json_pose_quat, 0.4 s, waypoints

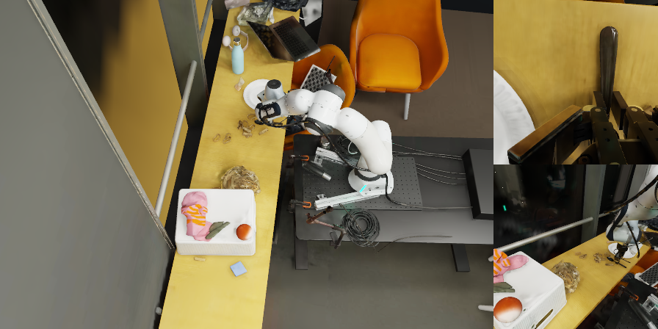R 475 -339 17, 0 1 -100, 0 100 1, 11. Camera 509 979 2082, 3 -45 -89, -100 -7 -1
{"arm": {"position": [0.475, -0.339, 0.017], "rotation": [0.000, -0.002, -1.000, -0.003], "gripper": 0.011}}

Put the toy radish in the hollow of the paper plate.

{"arm": {"position": [0.474, -0.338, 0.032], "gripper": 0.070}}
